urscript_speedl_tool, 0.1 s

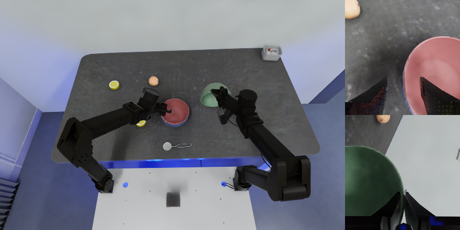R 169 685 526, -57 24 79, -35 -94 3, 4. L -82 800 525, 29 72 62, 94 -9 -34, 37. Camera 920, -2 86 51, 100 2 0

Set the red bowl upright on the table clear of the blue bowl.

speedl(in_tool([0.003, 0.001, 0.001, 0.00, 0.00, 0.00]), a=5) # right
rq_move(255) # right
speedl(in_tool([-0.009, 0.005, 0.034, 0.00, 0.00, 0.00]), a=5) # left
rq_move(150) # left
